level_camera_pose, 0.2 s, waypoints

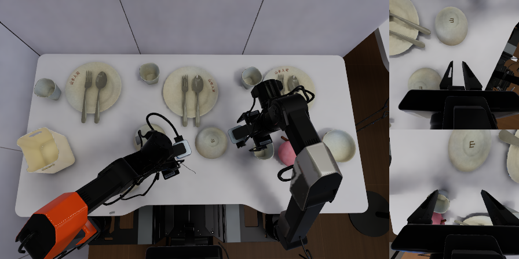R 182 751 156, -26 96 -8, -35 -2 94, 93. L -26 762 87, 54 81 20, 37 -2 -93, 22. Camera 850, 2 97 23, 100 -2 0
R546688289474596492465498594093 L493691272554581520537498407022

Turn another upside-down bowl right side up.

R536693291472595489460500592093 L494694271551583521539499408022
